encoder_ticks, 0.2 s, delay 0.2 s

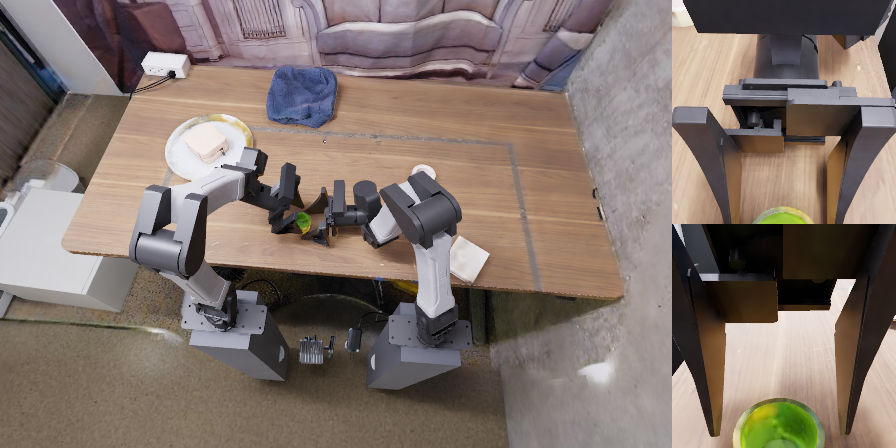R joints 32 118 37 63 -58 -15, 261 78 12, -3 99 -16, 100 3 -1, 74. L joints -9 89 47 -32 53 70, 260 95 48, 4 -82 -58, -100 -5 0, 74. Camera -196 -18 897, 47 1 -88, 7 -100 2
2416,3396,2473,2767,1384,1876,74,1945,3059,2582,1688,2653,2842,74

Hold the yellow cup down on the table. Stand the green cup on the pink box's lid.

2416,3396,2472,2767,1383,1876,33,1945,3059,2582,1689,2653,2842,36
